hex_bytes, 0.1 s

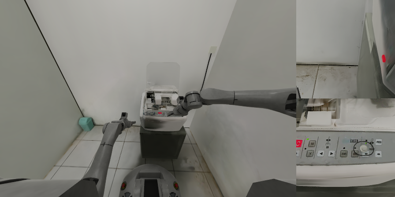R 241 508 570, 0 83 56, 100 0 -1, 119. L -190 647 623, 2 66 75, 100 -2 -1, 119. Base. Camera 1452, 0 51 86, 100 -1 0

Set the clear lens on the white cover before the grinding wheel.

80080080080080080002280080080080080080002F83A818800
